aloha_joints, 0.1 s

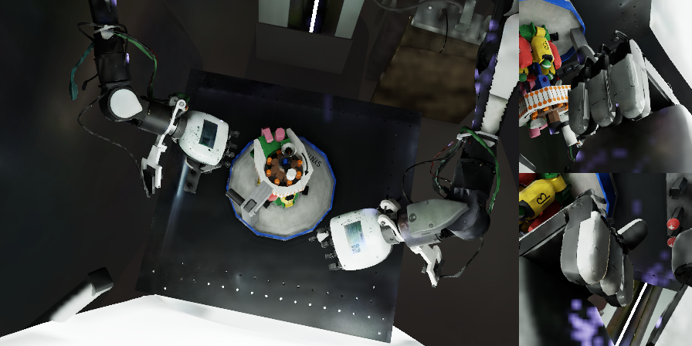R joints -21 -64 87 -109 62 13, 418 -173 58, -26 -10 -96, -8 -99 12, 24, tips 19 97 73, 20 48 77, 16 74 8, 35 72 0, 52 73 -14. L joints -2 -84 122 -51 66 132, 538 157 159, -52 -24 -82, 62 -77 -17, 89, tips 29 -127 71, 26 -12 75, 20 -72 11, 36 -69 -3, 50 -67 -14. Camera 735 22 1182, -25 -5 -97, -22 98 0
[-0.044, -1.464, 2.135, -0.892, 1.147, 2.311, 0.94, 0.029, -0.127, 0.071, 0.026, -0.012, 0.075, 0.020, -0.072, 0.011, 0.036, -0.069, -0.003, 0.050, -0.067, -0.014, -0.367, -1.113, 1.514, -1.899, 1.087, 0.231, 0.26, 0.019, 0.097, 0.073, 0.020, 0.048, 0.077, 0.016, 0.074, 0.008, 0.035, 0.072, 0.000, 0.052, 0.073, -0.014]

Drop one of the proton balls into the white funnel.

[-0.020, -1.490, 2.167, -0.906, 1.144, 2.310, 1.00, 0.029, -0.127, 0.071, 0.027, -0.013, 0.075, 0.021, -0.072, 0.011, 0.036, -0.069, -0.003, 0.050, -0.067, -0.014, -0.367, -1.113, 1.514, -1.899, 1.087, 0.231, 0.32, 0.019, 0.097, 0.073, 0.020, 0.048, 0.077, 0.016, 0.074, 0.008, 0.035, 0.072, 0.000, 0.052, 0.073, -0.014]
